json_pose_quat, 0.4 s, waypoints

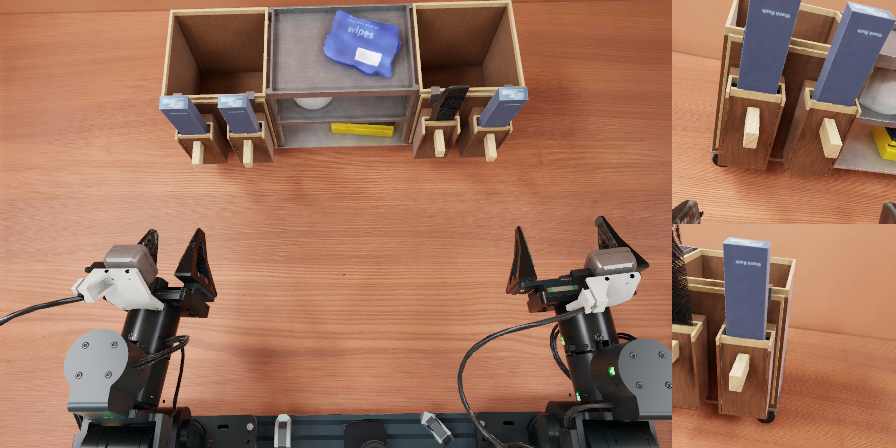R 244 -238 199, 100 8 -3, 8 -99 9, 94. L 244 231 198, 98 -11 -16, -7 -97 22, 61. Camera 65 27 783, 32 1 -95, -1 -100 -2
{"right": {"position": [0.244, -0.238, 0.199], "rotation": [0.004, 0.716, 0.059, 0.695], "gripper": 0.094}, "left": {"position": [0.244, 0.231, 0.198], "rotation": [0.108, 0.760, 0.042, 0.639], "gripper": 0.061}}

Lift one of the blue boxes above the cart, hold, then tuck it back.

{"left": {"position": [0.300, 0.236, 0.248], "rotation": [0.048, 0.838, 0.025, 0.543], "gripper": 0.060}}
